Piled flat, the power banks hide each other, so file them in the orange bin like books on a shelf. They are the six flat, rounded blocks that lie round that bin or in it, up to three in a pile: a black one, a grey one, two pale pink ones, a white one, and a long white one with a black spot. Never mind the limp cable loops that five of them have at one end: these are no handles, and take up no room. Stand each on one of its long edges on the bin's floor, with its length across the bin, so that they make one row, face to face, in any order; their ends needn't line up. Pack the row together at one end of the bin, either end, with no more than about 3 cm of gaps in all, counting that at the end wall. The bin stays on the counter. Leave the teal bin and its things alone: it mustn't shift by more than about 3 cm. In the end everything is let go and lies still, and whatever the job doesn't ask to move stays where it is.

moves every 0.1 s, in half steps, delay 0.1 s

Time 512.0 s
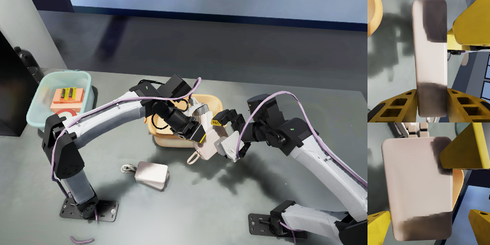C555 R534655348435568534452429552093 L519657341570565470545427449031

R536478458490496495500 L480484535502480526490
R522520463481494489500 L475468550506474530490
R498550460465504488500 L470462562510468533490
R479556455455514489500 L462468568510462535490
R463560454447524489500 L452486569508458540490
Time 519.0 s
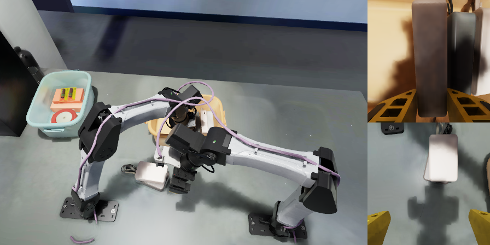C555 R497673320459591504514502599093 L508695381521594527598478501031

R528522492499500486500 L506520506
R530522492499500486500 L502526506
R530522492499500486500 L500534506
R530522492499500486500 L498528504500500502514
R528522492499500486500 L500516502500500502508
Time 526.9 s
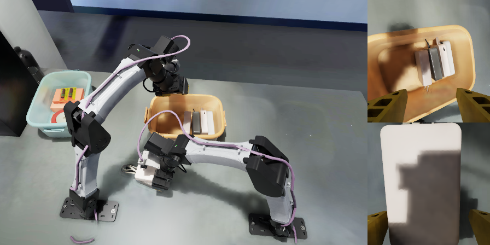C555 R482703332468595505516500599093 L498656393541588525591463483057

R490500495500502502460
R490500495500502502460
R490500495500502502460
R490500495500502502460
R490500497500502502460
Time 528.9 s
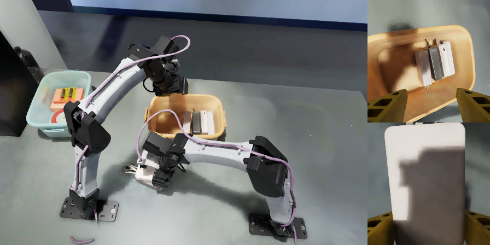C555 R483701331471596503517502598070 L498656393541588525591463483057

R511388515513480517490
R523388519519470523490
R531384524526462529490
R536386528530458532490
R530394528532454534490
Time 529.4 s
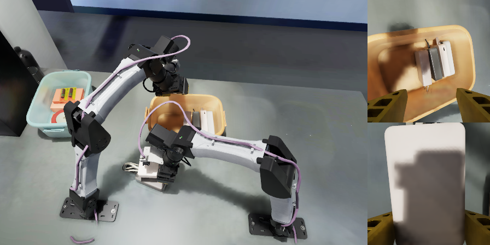C555 R487691333470595505505496600070 L498656393541588525591463483057

R522400529534452536490
R518404527536450536490
R516400527538452536490
R516398527542452538490 L497496484496506498500
R516396527542452538490 L496494468492514496500
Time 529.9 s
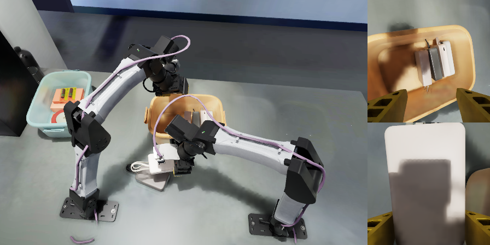C555 R496684337461591510481481596070 L498656393541588525591463483057

R516396527544452537490 L490490438488526493500
R516396527544452537490 L483484413483536489500
R516398525546452535490 L478478393481542485500
R517398523548454535490 L479468387483546479500
R517396521550454535490 L481468387485548477500
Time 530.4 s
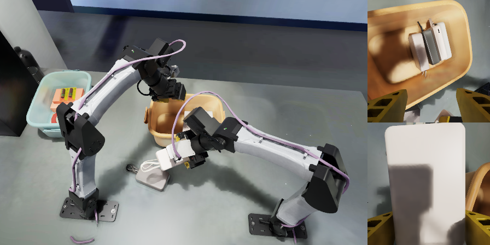C555 R504677342450585516461462584070 L496656382548587511586456473057

R517396521550454535490 L483472385482548475500
R517396521552454533490 L485476385482548473500
R517396521554456533490 L483476385484546471500
R507408512544464529490 L485476387486544469500
R496420504532474526490 L488474395488540471500
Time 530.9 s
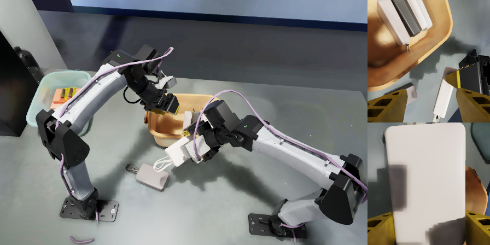C555 R511670346440577522448443564070 L493652364559580489569442457057

R486430499522482525490 L491476408488534473500
R486436499518486525490 L497484422491524479500
R486436501516490525490 L500494432491518485500
R488436501513490523490 L502496440493512488500
R488436501513492523490 L505494452497510488500
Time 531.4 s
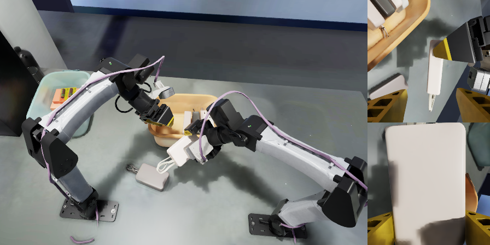C555 R511668346438575522445439557070 L490650352565572476556433452057

R488436501513492523490 L507494455497508490500
R488436501513494523490 L508494461497508490500
R490436501513494523490 L506496464498506492500
R490436501513494523490 L506498464496506492500
R490436501513494523490 L504498462496504494500
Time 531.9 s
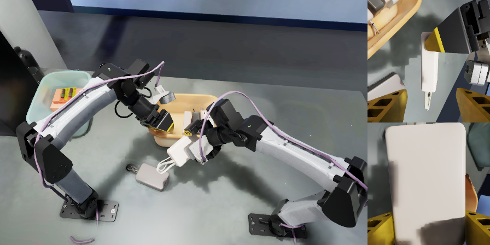C555 R511668346438575521445438556070 L491650347567570474552431449057

R490436501513494523490 L504494468496504494500
R490436501513494523490 L502494474496502494500
R490442503511494521490 L501494480496502496500
R492458502509494515490 L501496480494502496500
R492480502504496508490 L501494480494502496500
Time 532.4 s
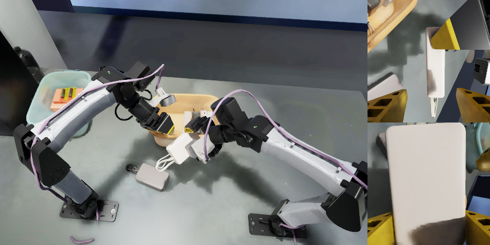C555 R510662346432569523449432553070 L492651345567569474551431448057

R494492502 L501494480494502496500
R496492504 L501496480494502496500
R496492504 L501494480494502496500
R496492504 L501496480494502496500
R496492504 L499496480494502496500
R496492504 L499496480494502496500
R496494504 L499496480494502496500
R496492504 L501496480494502496500
R496494504 L501496480494502496500
R496494504 L499496482
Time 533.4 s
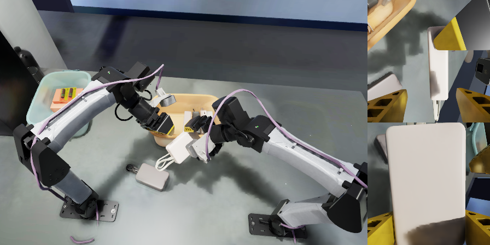C555 R510661346430568523449431552070 L492650345568569473550430449057

R496494504 L499496484
R496494504 L499496484
R496494504 L499496486
R498494504 L499496486
R498494504 L499496486
R498496504 L499496486
R498496502 L499496486
R498496502 L499496488
R498496502 L502498492
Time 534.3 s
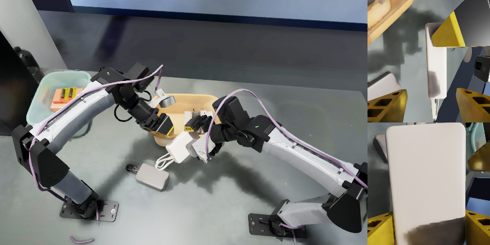C555 R510661346430568523450431551070 L492650343568568472549429450057

R498496502 L500500496
R498496502
R498496502
hold
hold
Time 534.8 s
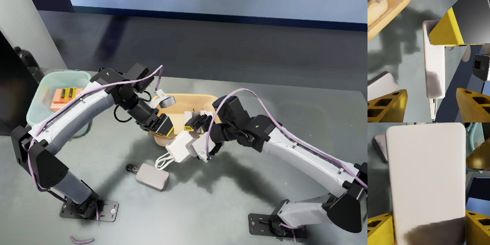C555 R510660346430567523450430551070 L492650343569567471549429450057

hold
R500504500
L506506494
L511510487498498502500
L523516479498496500500
L531516476500494498500
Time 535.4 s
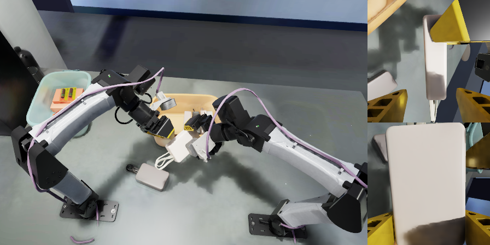C555 R510660346430567523450430551070 L493651341568567469549428451057

L531516486502494498500
L528514500504492498500
L521510515506492500500
L513506517506494500500
L507502516508496500460
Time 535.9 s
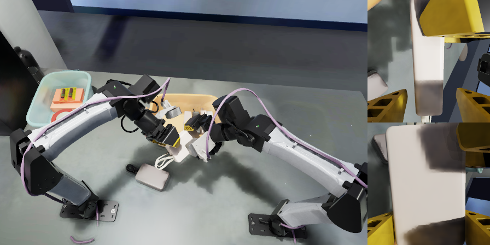C555 R510660346430567523450430551070 L497654336569565468549426454057

L505502514508496502460
L505504512506498502461
L507498510506498498472
L507498510506498498472
L507498510506498498472
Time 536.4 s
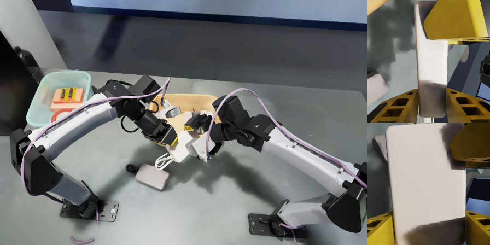C555 R510660346430567523450430551070 L497655337568566470550427454029

L507498510506498498490
L507498510506498498490
R500502502500502500519 L507496510506500498490
R500500502500502500519 L507496510
R500500502500502500518 L507496510506500498490
R508510496496502496500 L508494508
R523498489494502494500 L508492508
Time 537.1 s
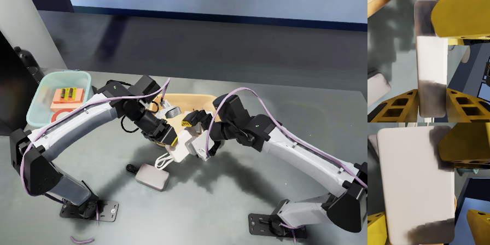C555 R508658347428565525452428549088 L496655337568567471551428454029

R539484484494500494500 L508494506
R559466474492502492500 L509494517504496502490
R576450465492502492500 L508494526504492508490
R572452460490502493500 L504494530505490510490
R549490453475510485500 L503490550507482518490
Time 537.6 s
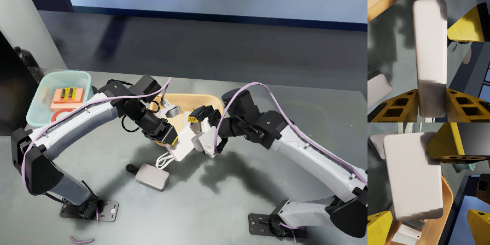C555 R514649347427563527455426550089 L497656338566569472555429455029

R529544446459516476500 L504482566511476523490
R511584447444526469500 L505476582516470527490
R501598450440534468500 L499482586516466529490
R497598458442540467500 L493488585516462531490
R500592464444546467500 L489492585516458533490
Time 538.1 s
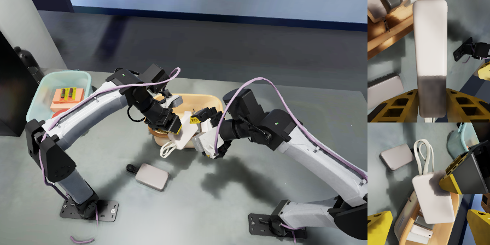C555 R513649340431568522458436565089 L498656350557581485572442461029

R500586466448548467500 L489490589518456531490
R500582468450550467500 L489490591520456531490
R504584466452550467500 L488488593522454529490
R506584466454550465500 L486488593524454529490
R508584465456552465500 L484488595528452526490
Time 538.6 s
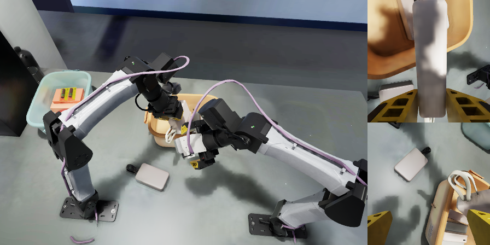C555 R506658335442579517471460587089 L497656365541591503589461477029

R506582466458552462500 L484488595530452526490
R510578467462550462500 L485516585527458522490
R512576469466548464500 L486542573525464519490
R522566473472540466500 L487546557523472513490
R527562474476538467500 L493558545521480509490
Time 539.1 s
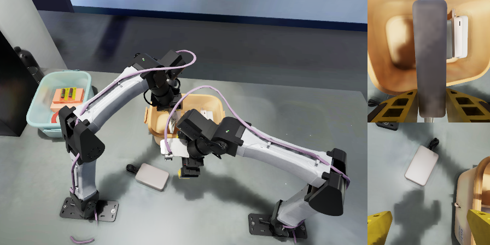C555 R500667330454588513492482598089 L495662377524595519597476496029

R525556474478534467500 L500550540522488501490
R525556474478532467500 L506542536524492497490
R527554476482526467500 L508518536524494493490
R527558476480530465500 L510484537525494490490
R526560472480532465500 L510462537527496490490
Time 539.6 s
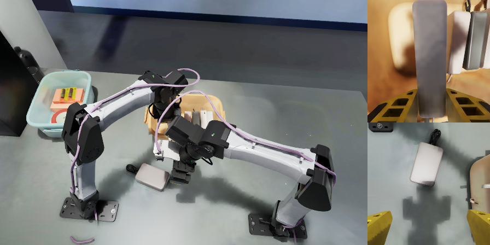C555 R496672328461591510509493599089 L493680378517597517598483501029

R524560472482532465500 L506454532525496490490
R533552476486524467500 L500458526522496495490
R537546480488520469500 L497462522518496497490
R537542484490518469500 L495466522518496499490
R535544482490518469500 L495466522518496499490
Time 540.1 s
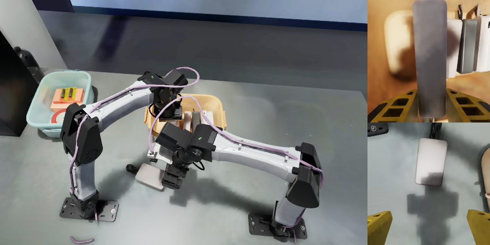C555 R493676325467594508523500597089 L495679379520596521598479500029

R535546480490518467500 L495466522518496499490
R537548480490518467500 L495466522518496499490
R537544480490516469500 L495466522518496499490
R539540484492512470500 L497468520516496497490
R543536485494508470500 L499474516512496497490
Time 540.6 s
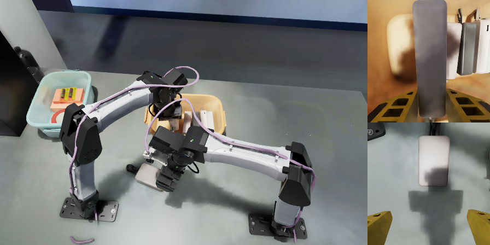C555 R491679323471596506533504594089 L494678380520595524598480500029

R545532487496504472500 L503484512508498498490
R545530487496502472500 L502492508
R545530487496502472500 L502494508
R545530489496500474500 L502494506
R543532489496500474500 L502494506
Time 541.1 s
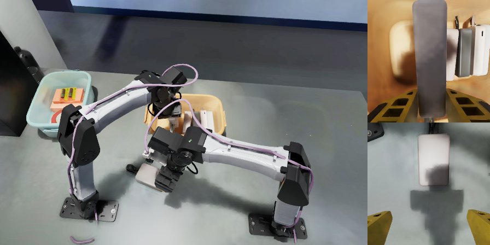C555 R491679323472596505535505593089 L494676381520594527598479500029

R545532489498500474500 L502494506
R545532489498500474500 L502494506
R545532489498500474500 L502494506
R545532489496500474500 L502494506
R545532489496500474500 L502494506
R545532487498500474500 L502494506
R545532489498500474500 L502494506
R545532489498500474500 L502494504
R545532489496498474500 L502496504
R545532489498498474500 L502496504
R545532489498498474500 L502494504
R545532489498500474500 L502496502
R545532489496500474500 L502496502
R545532489496498474500 L502496502
R545532489498498474500 L502496502
R545532489498498474500 L502496502
R545532489498500472500 L502496502
R545532489498500474500 L502496502
R545532489496498474500 L502496502
R545536483496498474500 L504512500496500500490
R543538479496498474500 L506528500492502498490
R544544469498500474506 L508556498490502499490
R544550463498500474506 L510586497486504499490
R546550469498500474500 L510584491486504501490
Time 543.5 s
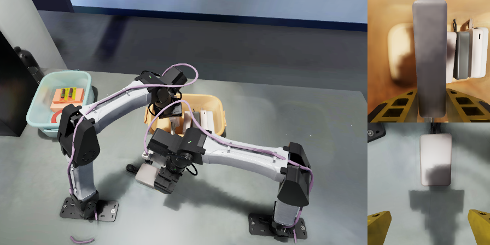C555 R490680321472596505535505593092 L495677382521593528597478500029

R545538481499500476500 L508592492486504501490
R544528491501502478500 L510598497490504501490
R544526493501502478500 L514598499492504500490
R546526493501500478500 L516592497490502501490
R546526493501500478500 L526570498492502500490
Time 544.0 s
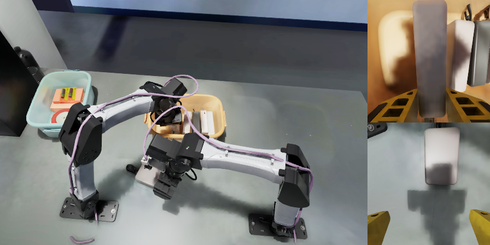C555 R490682319473596504535506593094 L495690381521594526598478500029

R546526493501500478500 L532550498492502500490
R546526493501500478500 L536540496492502500490
R546526493499500478500 L536534494492502500490
R546526493499500478500 L536526498494500500490
R546526493499500478500 L536522500
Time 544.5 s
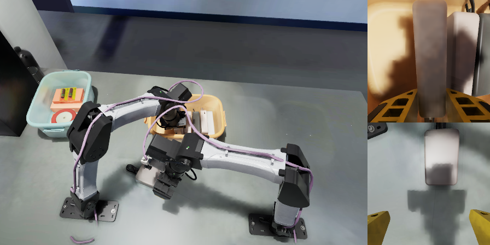C555 R490682319473596504535506593094 L500695381521595525598478500029

R546526493501500478500 L528524500
R546526493501500478500 L518528499494500502490
R546524493499500478500 L512534497494502500490
R544522491499500480500 L508538498494504500490
R542522492499500480500 L504544498494504500490
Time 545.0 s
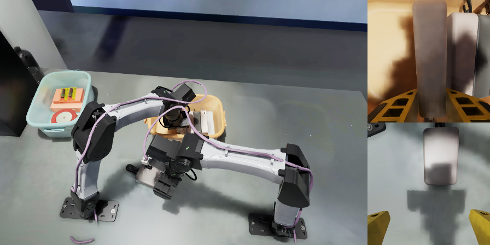C555 R490683319473596505536505593094 L502695382521595525598478501029

R542522492499500480500 L500552498494504500490
R542522492499500480500 L498546496494502500514
R542520492499500480500 L498536494492504500508
R540518492499500482500 L496524492492504500506
R534514494499500484500 L489522487490504503500
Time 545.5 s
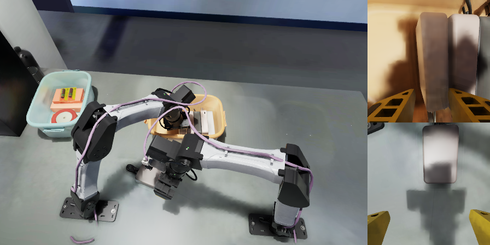C555 R491683319475597505536505593094 L503697383522594527597477501037

R528510494499500488500 L485516483488504505500
R524506495499500490500 L481512479486504507500
R522504495500500492500 L476508475485504509500
R520502497500500492500 L474502473485504509500
R518500497500500494500 L472490472483506509500
